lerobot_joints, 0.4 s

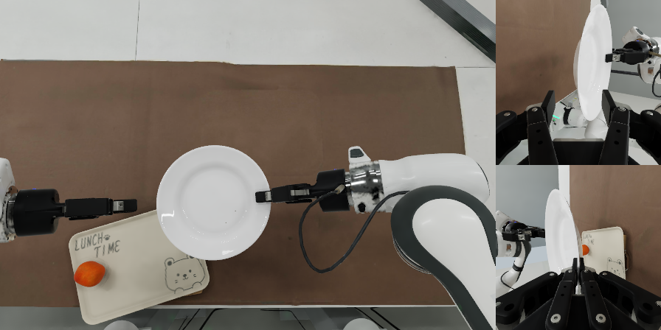R joints 19 -8 -2 -121 69 112 -15, 468 -40 332, -7 90 -44, 2 -43 -90, 5. L joints 1 -22 0 -130 -66 98 16, 449 209 361, 7 -90 -43, 3 -43 90, 55. Camera 448 0 872, 16 -2 -99, 0 -100 2
{"right_j1.pos": 19.5, "right_j2.pos": -7.9, "right_j3.pos": -2.0, "right_j4.pos": -121.4, "right_j5.pos": 69.0, "right_j6.pos": 111.9, "right_j7.pos": -15.2, "right_grip.pos": 6, "left_j1.pos": 0.7, "left_j2.pos": -22.0, "left_j3.pos": -0.1, "left_j4.pos": -130.3, "left_j5.pos": -65.9, "left_j6.pos": 97.5, "left_j7.pos": 16.5, "left_grip.pos": 62}

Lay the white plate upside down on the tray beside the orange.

{"right_j1.pos": 19.5, "right_j2.pos": -7.9, "right_j3.pos": -2.0, "right_j4.pos": -121.4, "right_j5.pos": 69.0, "right_j6.pos": 111.9, "right_j7.pos": -15.2, "right_grip.pos": 0, "left_j1.pos": -0.1, "left_j2.pos": -20.9, "left_j3.pos": -4.2, "left_j4.pos": -131.6, "left_j5.pos": -69.0, "left_j6.pos": 101.7, "left_j7.pos": 17.6, "left_grip.pos": 46}
